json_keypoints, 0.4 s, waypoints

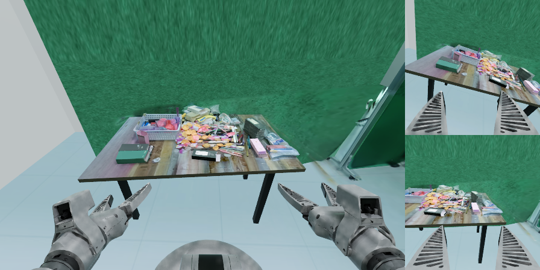R 216 -270 236, 94 -2 -35, -1 -100 4, 119. L 207 256 214, 92 -1 -39, 12 -95 30, 119. Base. Camera -117 25 638, 84 1 -54, 1 -100 0
{"right": {"points": [104.1, -267.6, 278.3, 217.2, -201.1, 233.7, 215.7, -339.6, 238.8]}, "left": {"points": [96.8, 257.0, 261.4, 215.3, 190.1, 235.2, 199.2, 321.4, 193.8]}, "base": [0.0, 0.0, 0.000]}

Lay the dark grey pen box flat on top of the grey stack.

{"right": {"points": [104.0, -267.6, 278.2, 217.1, -201.2, 233.5, 215.6, -339.6, 238.6]}, "left": {"points": [96.8, 257.0, 261.4, 215.3, 190.1, 235.1, 199.1, 321.4, 193.6]}, "base": [18.8, 7.5, 0.002]}
